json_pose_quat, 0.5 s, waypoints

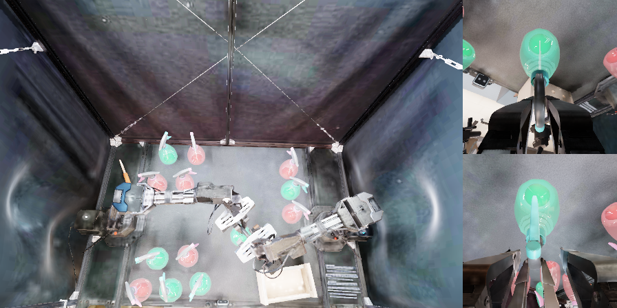R -78 -76 240, 31 24 -92, -64 77 -1, 41. L -49 -60 234, -30 -26 -92, 64 -77 1, 10. Camera -229 8 1245, 44 -2 -90, 2 -100 3
{"right": {"position": [-0.078, -0.076, 0.240], "rotation": [0.189, -0.336, 0.921, 0.062], "gripper": 0.041}, "left": {"position": [-0.049, -0.060, 0.234], "rotation": [0.073, 0.921, 0.333, -0.188], "gripper": 0.010}}

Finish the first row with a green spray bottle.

{"right": {"position": [-0.072, -0.075, 0.231], "rotation": [0.189, -0.330, 0.923, 0.056], "gripper": 0.000}, "left": {"position": [-0.050, -0.059, 0.234], "rotation": [0.073, 0.921, 0.333, -0.187], "gripper": 0.000}}
